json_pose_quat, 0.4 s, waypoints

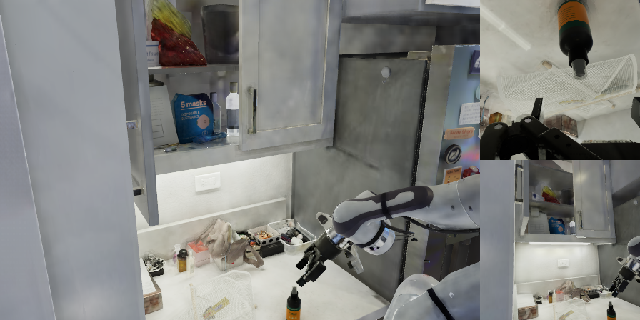R 378 -22 167, 41 47 -79, -73 68 3, 88. Camera -325 714 851, 77 -56 -30, -59 -81 0
{"arm": {"position": [0.378, -0.022, 0.167], "rotation": [0.295, -0.371, 0.869, 0.143], "gripper": 0.088}}

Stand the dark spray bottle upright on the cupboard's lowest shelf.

{"arm": {"position": [0.372, -0.034, 0.155], "rotation": [0.342, -0.412, 0.827, 0.171]}}
